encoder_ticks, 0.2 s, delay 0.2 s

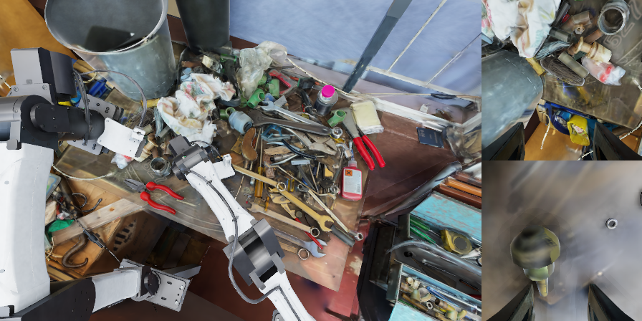R joints 52 152 139 -76 3 98, 321 169 14, 6 0 -100, -72 -69 -4, 42. L joints 20 89 103 -76 0 117, 330 354 297, 45 18 -88, -89 15 -43, 52. Camera 154 0 753, 36 11 -93, 28 -96 -1
2640,3772,3634,1187,2079,3164,42,2279,3057,3226,1182,2044,3375,52

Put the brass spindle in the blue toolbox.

2612,3767,3636,1188,2091,3131,42,2279,3057,3226,1182,2044,3375,52
